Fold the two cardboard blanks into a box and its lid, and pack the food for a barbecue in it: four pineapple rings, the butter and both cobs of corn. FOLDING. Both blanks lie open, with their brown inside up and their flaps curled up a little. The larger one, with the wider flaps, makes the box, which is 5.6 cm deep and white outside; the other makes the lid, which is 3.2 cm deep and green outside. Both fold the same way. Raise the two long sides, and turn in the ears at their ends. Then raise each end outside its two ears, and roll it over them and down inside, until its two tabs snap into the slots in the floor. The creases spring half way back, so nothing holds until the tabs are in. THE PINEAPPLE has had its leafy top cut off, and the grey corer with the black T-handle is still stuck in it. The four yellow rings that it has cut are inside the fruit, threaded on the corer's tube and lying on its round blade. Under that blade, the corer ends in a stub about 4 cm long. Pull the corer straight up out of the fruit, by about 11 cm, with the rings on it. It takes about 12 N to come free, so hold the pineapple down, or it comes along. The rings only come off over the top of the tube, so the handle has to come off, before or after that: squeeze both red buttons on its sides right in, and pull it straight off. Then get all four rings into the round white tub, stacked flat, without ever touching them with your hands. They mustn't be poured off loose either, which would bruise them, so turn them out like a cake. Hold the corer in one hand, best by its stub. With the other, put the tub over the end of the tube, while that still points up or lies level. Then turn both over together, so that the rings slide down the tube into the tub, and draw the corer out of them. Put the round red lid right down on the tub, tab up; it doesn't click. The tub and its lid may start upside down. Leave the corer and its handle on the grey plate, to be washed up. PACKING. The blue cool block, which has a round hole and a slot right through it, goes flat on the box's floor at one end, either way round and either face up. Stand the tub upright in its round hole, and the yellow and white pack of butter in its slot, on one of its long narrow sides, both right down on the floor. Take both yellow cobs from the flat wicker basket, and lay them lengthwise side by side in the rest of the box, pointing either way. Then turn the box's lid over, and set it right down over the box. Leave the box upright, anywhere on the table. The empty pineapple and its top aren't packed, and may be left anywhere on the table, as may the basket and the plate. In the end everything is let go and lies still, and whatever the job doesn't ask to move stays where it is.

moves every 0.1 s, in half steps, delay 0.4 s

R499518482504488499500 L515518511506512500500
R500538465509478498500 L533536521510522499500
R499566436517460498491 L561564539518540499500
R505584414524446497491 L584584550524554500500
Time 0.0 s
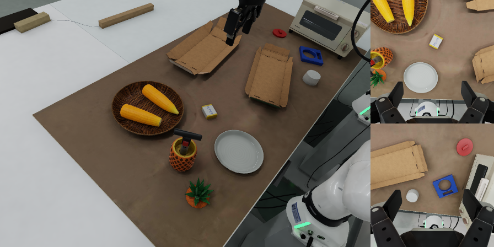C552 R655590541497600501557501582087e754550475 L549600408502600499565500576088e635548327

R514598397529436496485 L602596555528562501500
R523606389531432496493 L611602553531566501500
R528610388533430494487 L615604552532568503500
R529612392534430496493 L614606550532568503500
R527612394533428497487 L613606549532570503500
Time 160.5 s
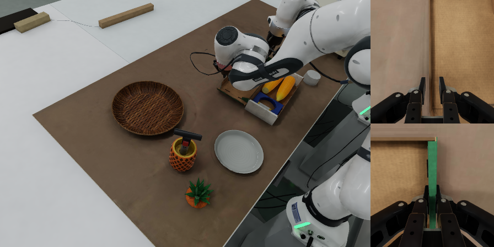C552 R629688511506599508560489579010e726563481 L572680462529586543580503440024e613560355

R496538493 L469494487470434503494
R496538493 L467492487470432503500
R496538493 L467492487470432503494
R496538493 L465490491471432504500
R496538493 L465488494470432503493
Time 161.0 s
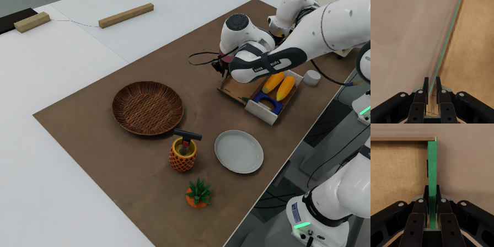C552 R629688511506599509560489579010e726563481 L567677460516593534596494471014e617558354

R496538493 L465488494469432501500
R496538493 L465492497469432501494
R496538493 L462500500470434503500
R496538493 L467516506474436502500
R496538493 L471530510479438500500
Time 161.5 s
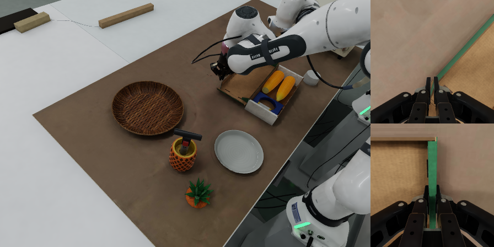C552 R629688511506599509560489579010e726563481 L563677456504598519599494514006e619559356

R496538493 L477542513486442499500
R496538493 L478548515489446500500
R496538493 L481532515493462501498
R496538493 L484516518494476503498
R496538493 L486500518497488503498
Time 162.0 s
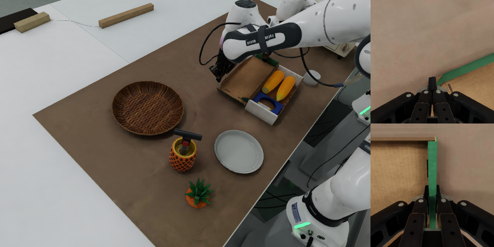C552 R629688511506599509560489579010e726563481 L559679453500600505586498552002e619561360

R496538493 L488494519498494504498
R496538493 L488492516
R496538493 L489492515
R496538493 L491494514
R496538493 L494498508
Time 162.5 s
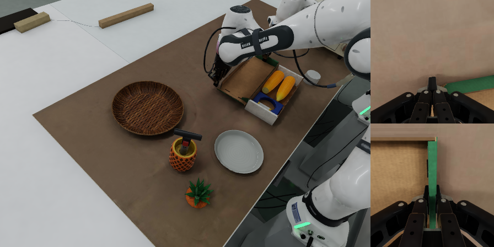C552 R629688511506599509560489579010e726563481 L558685452500600501575499566002e618564364

R496538493 L496502504
R496538493 L497502500
R496538493
R496538493
R496538493
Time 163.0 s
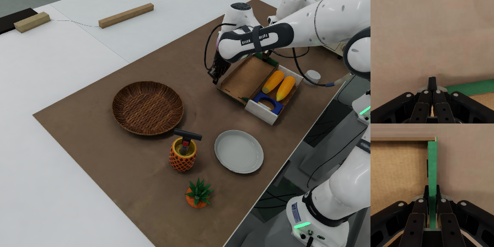C552 R629688511506599509560489579010e726563481 L557684455499600501574500568002e618564365

R496538493
R496538493
R496538493
R496538493
R496538493
R496538493
R496538493
R496538493
R496538493
R496538493
R496538493
R496538493
R496538493
R496538493
R496538493
R496538493
R496538493 L516500485501494499498
R496538493 L529500473500490497498
R496538493 L545498467500484497498
R496538493 L555498468501480499498
R496538493 L559498473503478500498
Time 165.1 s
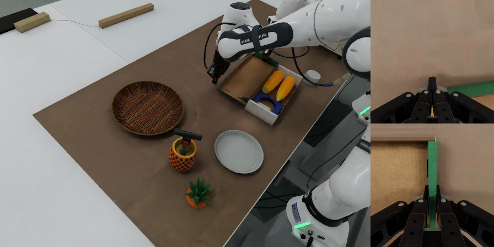C552 R629688511506599509560489579010e726563481 L557684455499600500574501568002e618565365

R496538493 L556500478503478500498
R496538493 L539476483510482496514
R496538493 L519450488516486491500
R496538493 L506434489525488486509
R496538493 L501430483529490481500
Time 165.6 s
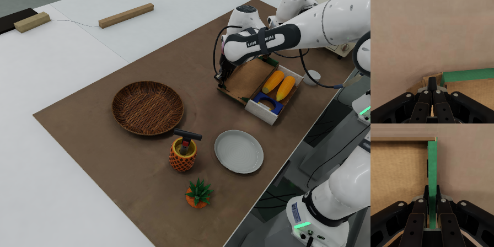C552 R629688511506599509560489579010e726563481 L563684450501600499568501573002e621562362

R498538491 L500448462534494477500
R498538491 L504466442536496475500
R498538491 L505482420542498469507
R498538491 L504490407550498468507
R498538491 L501510409551498470508
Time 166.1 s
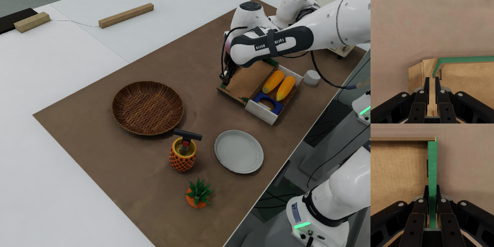C552 R629688511506599509560489579010e726563481 L567676446507599508561489579011e623556353

R498538491 L500526414548498472500
R498538491 L501540439538498479500
R498538491 L502548463529498484500
R498538491 L500550492519500491500
R498538491 L500556508514500495500
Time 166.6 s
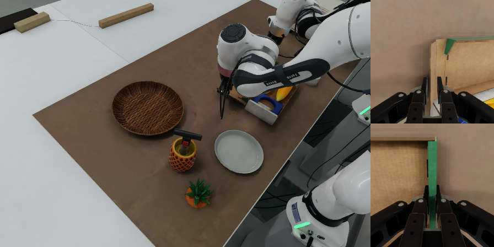C552 R629688511506599509560489579010e726563481 L568674431528590532554458573019e624552341

R498538491 L504546529510498496500
R498538491 L508534541509498498500
R498538491 L515516554509498498500
R498538491 L516500564511496498500
R498538491 L513492570513496496508
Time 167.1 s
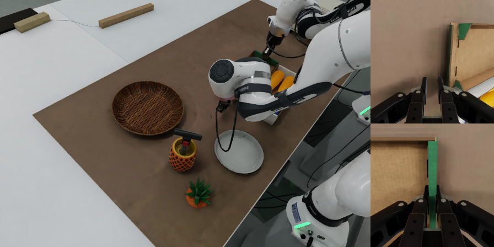C552 R629688511506599509560489579010e726563481 L570682424536582545549443565019e622552340

R498538491 L510488573514496495508
R498538491 L507490572513496496508
R498538491 L507492572512498495500
R498538491 L504498570509498498500
R498538491 L504504570507498499500
